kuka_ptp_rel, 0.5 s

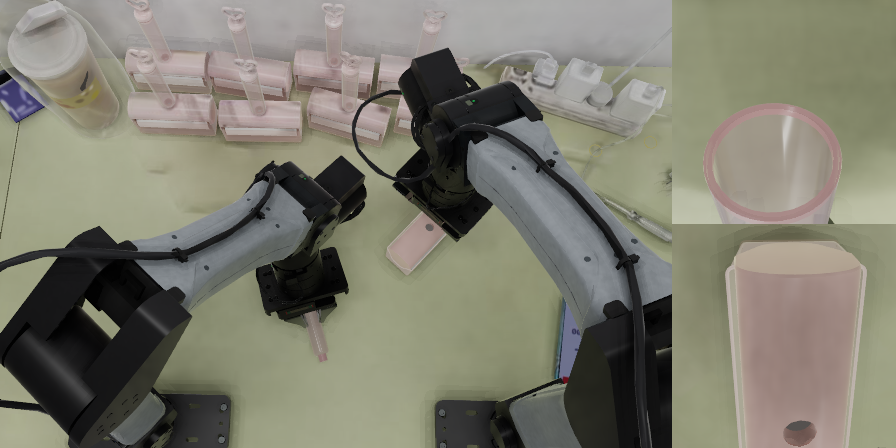R joints 22 95 69 -65 0 64, 264 -123 97, -1 1 -100, -67 -74 0, 52. L joints -41 102 58 -60 21 -56, 137 30 24, -41 -11 -91, 29 -96 -1, 19. Camera 46 -4 812, 26 1 -96, 2 -100 0

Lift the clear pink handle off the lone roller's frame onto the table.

R: PTP_REL {A1 1.42, A2 0.28, A3 -6.30, A4 6.18, A5 0.44, A6 2.48}
R: GRIP(52.0)
L: PTP_REL {A1 -1.40, A2 -3.24, A3 0.23, A4 -1.06, A5 -2.40, A6 -2.46}
L: GRIP(33.9)
